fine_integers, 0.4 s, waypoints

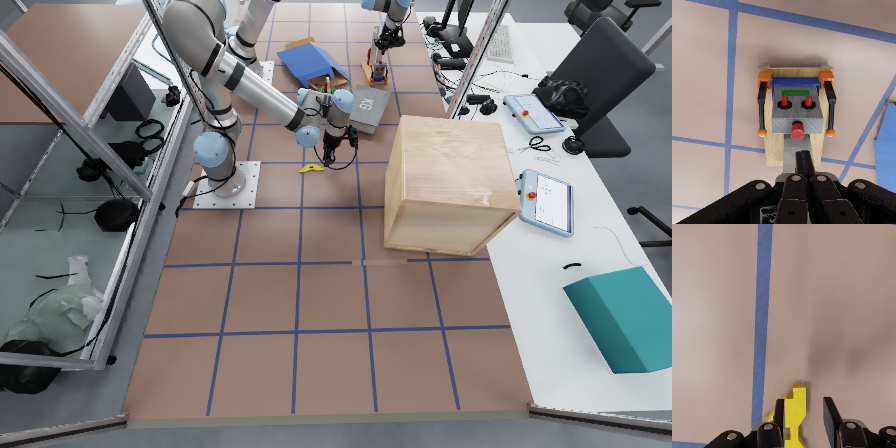R 415 -291 56, -21 -2 -98, 12 -99 0, 32. L 704 303 182, -7 36 -93, -98 -20 0, 1. Camera 421 -1124 993, 3 49 -87, 100 -3 2
41521,-29086,5551,31066,1816,-3380,3177,70445,30328,18169,-22188,18206,4246,83

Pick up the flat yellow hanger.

41175,-29144,4707,31284,1833,-1830,3233,70447,30328,18171,-22190,18217,4253,0
